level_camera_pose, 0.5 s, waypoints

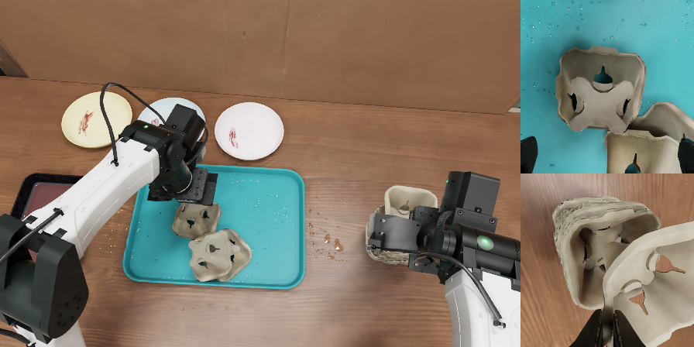R 294 636 218, 15 90 40, 13 -42 90, 8. L -134 729 333, 10 99 8, 99 -9 -13, 86. Camera 847, 2 88 47, 100 -2 0
R573659305515590540513458590008 L466682333510599508599491487086

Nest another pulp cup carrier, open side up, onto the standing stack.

R575660304518591538510460591000 L466689334500600503598500479086
